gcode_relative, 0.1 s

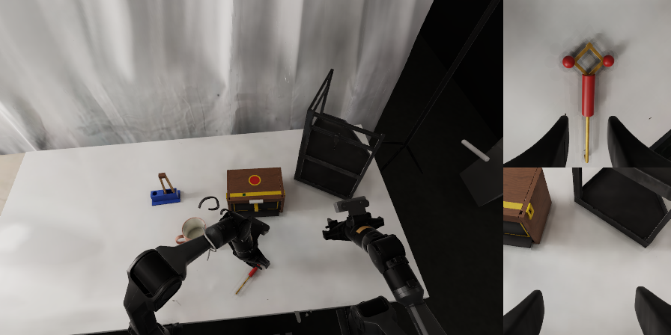R 234 -256 240, 68 8 -73, 15 -99 3, 71. L 193 14 79, -14 -15 -98, -67 -72 21, 32. Camera -121 25 1057, 56 -4 -82, -9 -100 -1

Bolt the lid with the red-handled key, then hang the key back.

T1 G91 G1 X-1.2 Y-0.1 Z0.2 A-0.1 B-0.1 C0.1 S71.7
T2 G91 G1 X0.0 Y0.0 Z0.0 A0.0 B0.0 C0.2 S31.4
